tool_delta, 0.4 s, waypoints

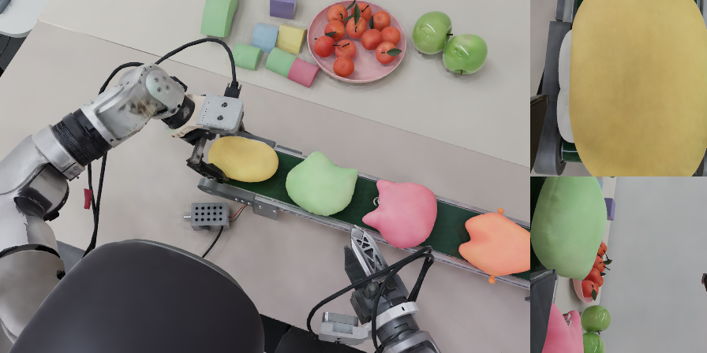R 119 571 119, -35 22 91, -7 -98 21, 69. L -53 620 275, 58 80 -17, -25 -2 -97, 84. Camera 733, 0 94 35, 100 0 0

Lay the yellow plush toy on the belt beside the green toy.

R499500500501500500501 L528500428499502501501
